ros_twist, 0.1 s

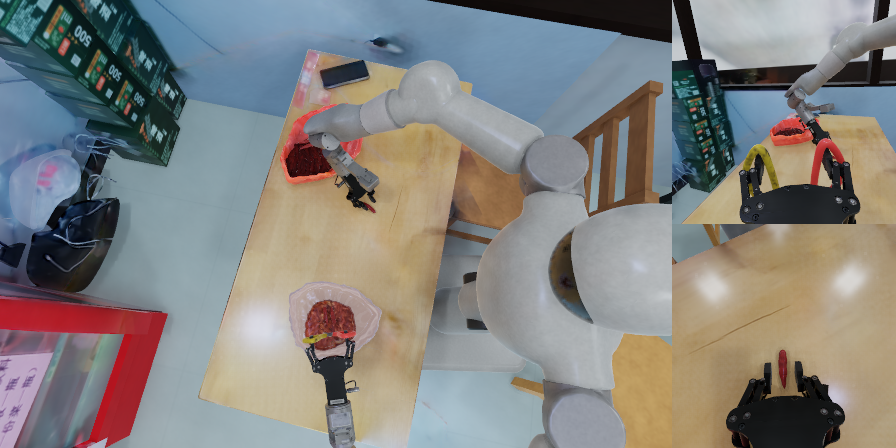R 321 -293 34, -53 47 -71, 67 75 0, 28. L 419 110 266, 18 -98 10, -98 -18 1, 70. Camera 404 85 1172, 1 -26 -97, -100 -3 0

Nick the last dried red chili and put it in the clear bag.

right_twist: {linear: {x: -0.005, y: -0.003, z: -0.019}, angular: {x: 0.00, y: 0.00, z: 0.00}}
right_gripper: {position: 0.028}
left_twist: {linear: {x: 0.000, y: 0.000, z: 0.000}, angular: {x: 0.00, y: 0.00, z: 0.00}}
left_gripper: {position: 0.071}
